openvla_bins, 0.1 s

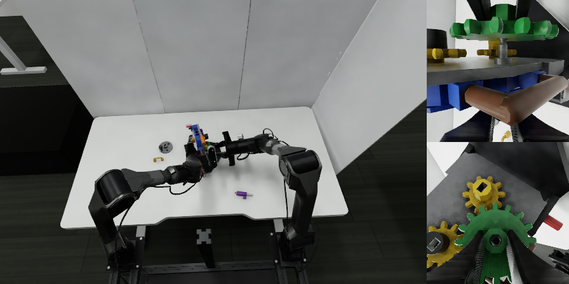R 6 37 995, -84 14 53, 21 98 7, 22. L -80 58 980, -5 -18 98, 19 96 19, 13. Camera 970, -2 -56 -83

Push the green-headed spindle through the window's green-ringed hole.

127 128 128 128 128 128 0 128 128 128 128 128 128 0
